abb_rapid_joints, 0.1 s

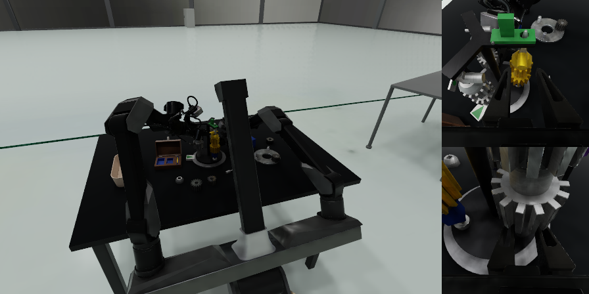R joints 21 130 -115 14 54 -54, 478 -12 53, 3 94 -34, 100 -3 1, 20. L joints -35 88 -64 -9 -25 34, 371 46 195, 33 -84 -43, -93 -36 -3, 29. Camera -512 246 680, 81 -25 -53, -29 -96 0
T_ROB_R: MoveAbsJ [20.8,129.6,-115.1,14.3,54.1,-53.9], vmax, fine, tool0;
T_ROB_R: g_MoveTo 20.1;
T_ROB_L: MoveAbsJ [-34.9,87.9,-64.2,-9.4,-24.6,33.5], vmax, fine, tool0;
T_ROB_L: g_MoveTo 29.1;

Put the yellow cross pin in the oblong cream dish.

T_ROB_R: g_MoveTo 0.0;
T_ROB_L: MoveAbsJ [-34.1,90.8,-67.8,-7.7,-28.4,36.0], vmax, fine, tool0;
T_ROB_L: g_MoveTo 29.8;
